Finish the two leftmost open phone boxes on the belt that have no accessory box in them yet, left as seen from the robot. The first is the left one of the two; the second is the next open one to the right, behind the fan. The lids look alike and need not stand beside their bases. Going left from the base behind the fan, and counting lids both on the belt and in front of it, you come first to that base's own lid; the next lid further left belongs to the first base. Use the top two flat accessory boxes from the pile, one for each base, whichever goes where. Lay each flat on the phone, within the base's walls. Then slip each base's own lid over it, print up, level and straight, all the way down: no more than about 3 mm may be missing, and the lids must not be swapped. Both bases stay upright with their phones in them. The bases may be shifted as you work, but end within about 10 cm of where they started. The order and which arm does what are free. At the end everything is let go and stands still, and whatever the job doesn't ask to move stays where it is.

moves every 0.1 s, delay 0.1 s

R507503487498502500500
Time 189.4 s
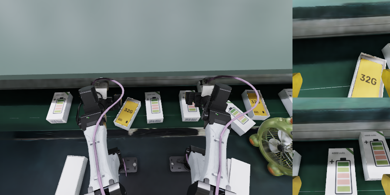C557 R564655357501557582600499499095 L450659354505560580600499494094

R514506474495503500500
R519508462493504500500
R509507470494501500500
R504509470493499501500
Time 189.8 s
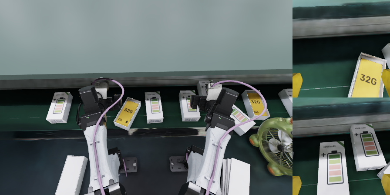C557 R571656350508560580600498491095 L450659354505560580600499494094

R504509468492498502500
R512508460492500502500
R504503471495498501500
R500500473496495501500
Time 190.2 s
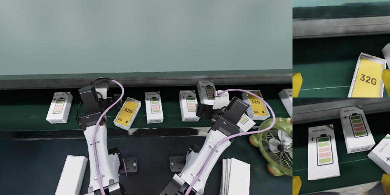C557 R577661339513567573599499484095 L450659354505560580600499494094

R499499471496494501500
R508499463495498501500
R500498475496496501500
R496501477496493502500
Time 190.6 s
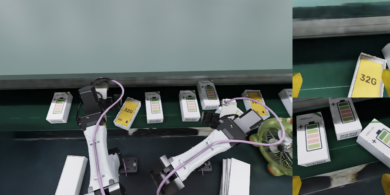C557 R582662328517571568598497478095 L450659354505560580600499494094

R498502474495494503500
R507502465495498503500
R500500477497496502500
R498500479497494502500
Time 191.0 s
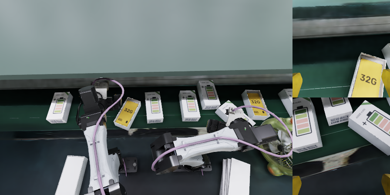C557 R587665317518577561597499474095 L450659354505560580600499494094

R499499476497495501500
R507500467495499502500
R502499478497497502500
R501502478495495502500
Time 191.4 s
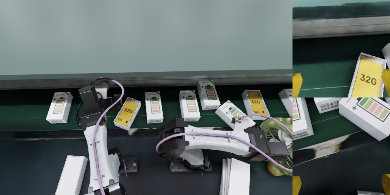C557 R590666309519580557596497472095 L450659354505560580600499494094

R503504474494496501500
R508504464492499501500
R504503473493498501500
R504504473493498502500
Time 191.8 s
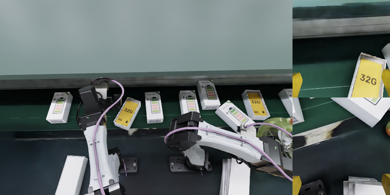C557 R594669300519584551596497471095 L450659354505560580600499494094

R505505471493500502500
R511506463493502502500
R509504471494501502500
R510505471495501501500
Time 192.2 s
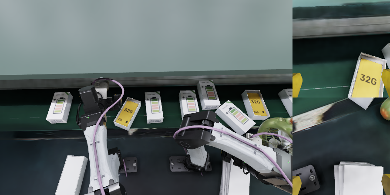C557 R597672289517588545595497468095 L450659354505560580600499494094

R509504472495502501500
R510505471496504502500
R509504476497503502500
R506505483498501502500
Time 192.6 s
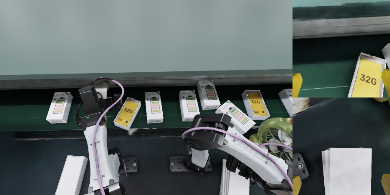C557 R602676279518590539593497464095 L450659354505560580600499494094

R503506488
R501507491499500502500
R499507493
R498507496501501503500
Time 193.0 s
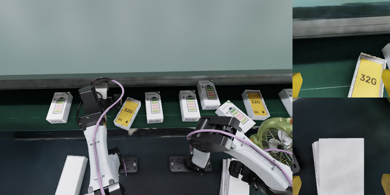C557 R604678274519592536593496463095 L450659354505560580600499494094

R497508497502501504500
R496509498502501504500
R495510499502501504500
R494508501502500504500
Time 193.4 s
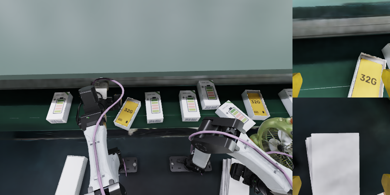C557 R605680272519592534592495462095 L450659354505560580600499494094

R493505502503500504500
R493503503503500504500
R493503504503500504500
R493502505503500504500
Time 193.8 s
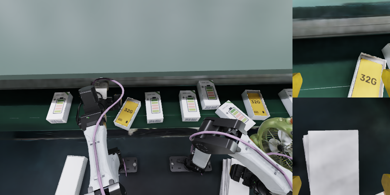C557 R605681271519592533592495462095 L450659354505560580600499494094

R492502505503500504500
R493502505503500504500
R493501505503500504500
R494501504502500503500
R496500503
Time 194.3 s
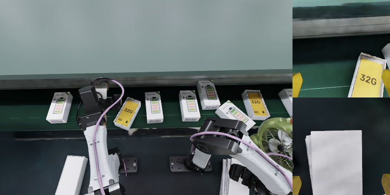C557 R604682272517592535592497462095 L450659354505560580600499494094

R498500501
hold
hold
hold
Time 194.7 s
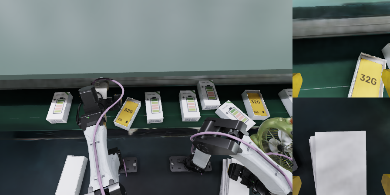C557 R603682272516592536592499462095 L450659354505560580600499494094

hold
R502507499
R502514498500500498500
R503519497
R505518497499500497500
R508514496498500496500
R508511496498500496500
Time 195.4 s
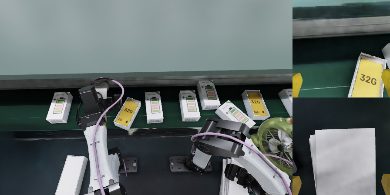C557 R602687273514592537592501461095 L450659354505560580600499494094

R508508497498500497500
R507508498
R505509499499500498500
R503510499
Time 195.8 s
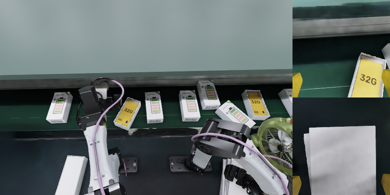C557 R602690272515592536592500461095 L450659354505560580600499494094

R503509499500500499500
R504505499
R505503498
R505502499
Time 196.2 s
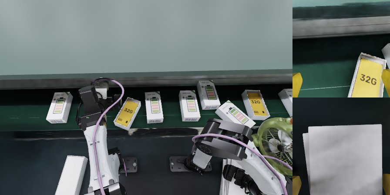C557 R602692273515592537592501461095 L450659354505560580600499494094

R505502499
R505502499
R504501499
R503501499
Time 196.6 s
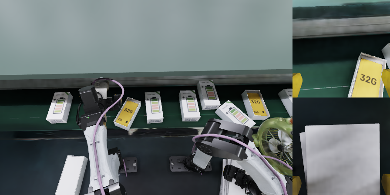C557 R603692272515592536592500461095 L450659354505560580600499494094

hold
hold
hold
hold
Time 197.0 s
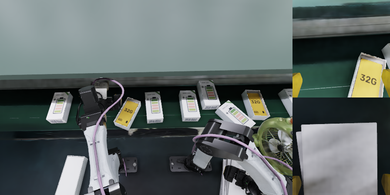C557 R603692272516592536592499461095 L450659354505560580600499494094

R498499502501501501460
R497499503502502502460
R498482515499500500460
R500465527496497497460
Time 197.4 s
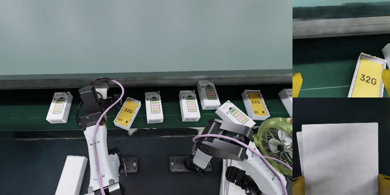C557 R603692272516592536592499461078 L450659354505560580600499494094

R500461538494496495460
R500465541494498495490
R500475539494500496490
R500485524496503499490
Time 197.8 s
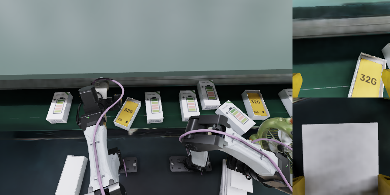C557 R604684283519592533595492469078 L450659354505560580600499494094

R503489523497505499490
R506492527497505498490
R510491537497502496490
R510491525497504495490
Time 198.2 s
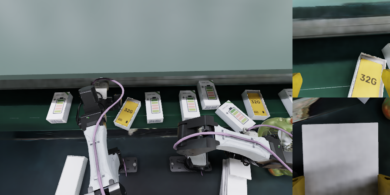C557 R603681294517593532596492473078 L450659354505560580600499494094

R514492523498506495490
R518493526499506494490
R520492537500503493490
R519492527500504494490
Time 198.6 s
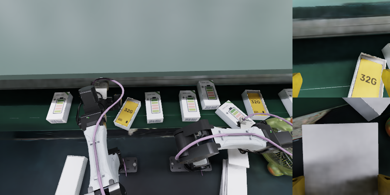C557 R604680307516594531597491476078 L450659354505560580600499494094

R524491527501506493490
R528488531502506492490
R531486540503505490490
R529485533503505490490
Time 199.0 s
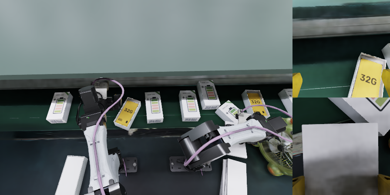C557 R606682317515594531597492477078 L450659354505560580600499494094

R530485533504506490490
R532484536505505490490
R533484544506504490490
R530484537505504490490
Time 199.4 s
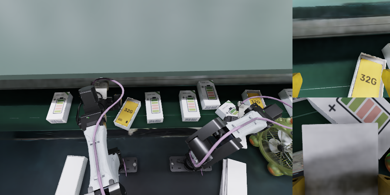C557 R610682327517593532597491476078 L450659354505560580600499494094

R529484538506503490490
R529484541506502490490
R529485548506500490490
R526484537505501491490
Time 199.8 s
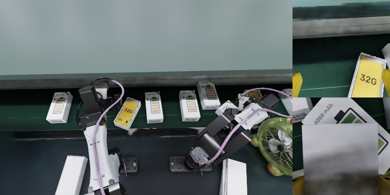C557 R614683338518592534597489477078 L450659354505560580600499494094

R527484537506500491490
R529484539506499491490
R531486548506497491490
R536488548506497491490
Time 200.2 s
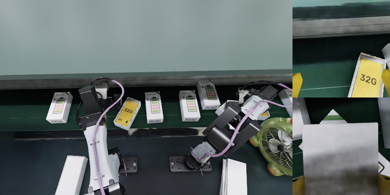C557 R618683347519592536597488479078 L450659354505560580600499494094

R541489545506497491490
R545489541505498491490
R549491530505495491490
R549493520504493491490
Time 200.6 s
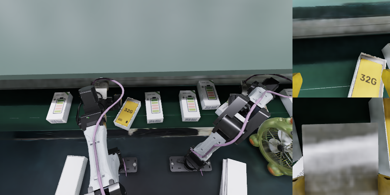C557 R628685360518591537598487483078 L450659354505560580600499494094

R546494511504492491490
R541493507503493492490
R533493509503494493490
R526494513504495494490
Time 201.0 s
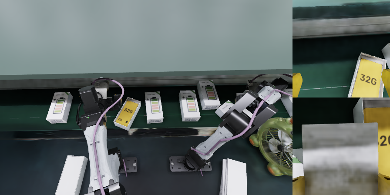C557 R639687362519590539598484488078 L450659354505560580600499494094

R520495513503496495490
R519496511503498495490
R519494510503499495490
R519492510504499495490
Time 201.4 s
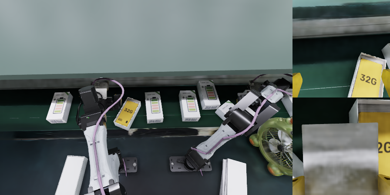C557 R642690364518590539598484492078 L450659354505560580600499494094

R520491510504499495490
R521492510504499494490
R519492510504499495490
R516491509503499495490
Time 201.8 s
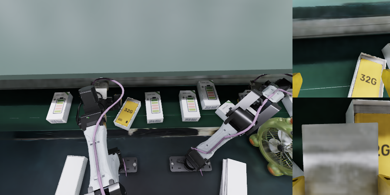C557 R644691365518590539598484492078 L450659354505560580600499494094

R515489509504499495490
R513488507504500495490
R512488507504500495490
R512488506503500495490
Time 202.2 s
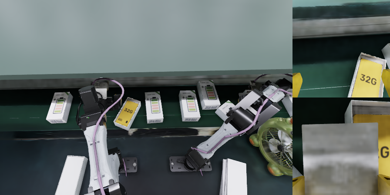C557 R645691365518590540598483493078 L450659354505560580600499494094

R512489506503500495490
R512489506503500495490
R509493504503500496490
R505497503
R502499501
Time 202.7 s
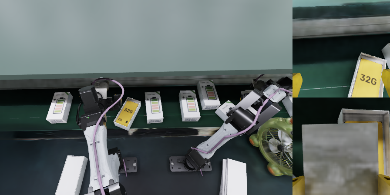C557 R648688366522588542598480492078 L450659354505560580600499494094

hold
hold
hold
R507501505
R516502509501501501490
